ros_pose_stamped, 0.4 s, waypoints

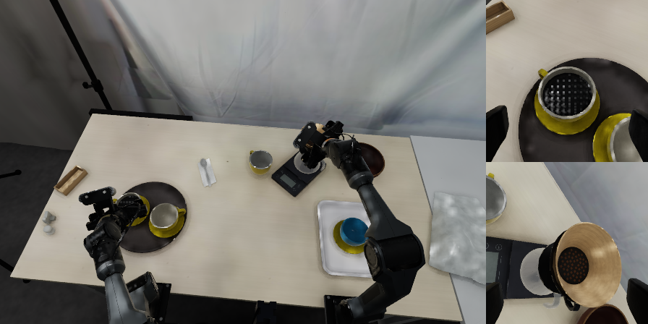R 462 -184 270, 66 13 -74, 68 -53 51, 99. L 218 406 189, 67 31 -68, 42 -91 0, 99. Camera -137 15 1023, 56 3 -83, 8 -100 2
right_pose: {position: {x: 0.4624, y: -0.1838, z: 0.2701}, orientation: {x: 0.806, y: 0.469, z: 0.341, w: 0.116}}
right_gripper: {position: 0.0987}
left_pose: {position: {x: 0.2179, y: 0.4061, z: 0.1887}, orientation: {x: -0.895, y: -0.198, z: -0.390, w: 0.085}}
left_gripper: {position: 0.0990}

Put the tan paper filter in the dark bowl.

right_pose: {position: {x: 0.4682, y: -0.1771, z: 0.2527}, orientation: {x: 0.805, y: 0.490, z: 0.318, w: 0.106}}
right_gripper: {position: 0.0998}
left_pose: {position: {x: 0.2180, y: 0.4062, z: 0.1888}, orientation: {x: -0.895, y: -0.198, z: -0.390, w: 0.085}}
left_gripper: {position: 0.0998}
